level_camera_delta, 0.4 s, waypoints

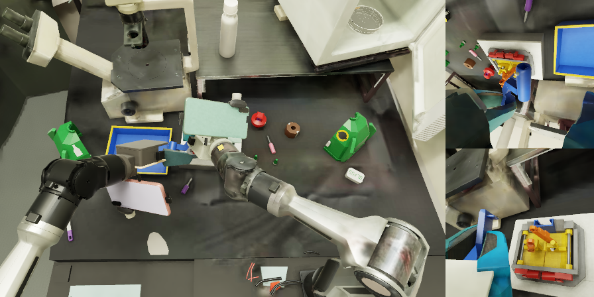R -41 676 415, -29 57 77, 92 39 5, 7. L -96 671 328, 40 76 51, -91 31 26, 42. Camera 846, 4 89 46, 100 -5 0

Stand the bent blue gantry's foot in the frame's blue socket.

R500500500500500500493 L502512501498499500501
